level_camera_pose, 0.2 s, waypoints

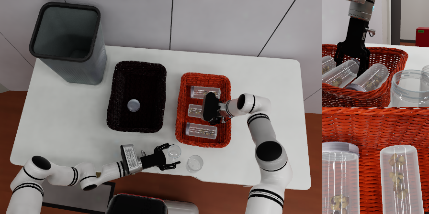R 211 1071 348, -18 96 23, 15 -20 97, 61. L 49 1050 174, 92 26 29, 30 0 -95, 60. Camera 1110, 0 94 33, 100 0 0
R553768337482596523515480597061 L512762293592526529530500405060

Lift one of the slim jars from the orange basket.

R552768337482596523515479597033 L512762293592526529530500405062
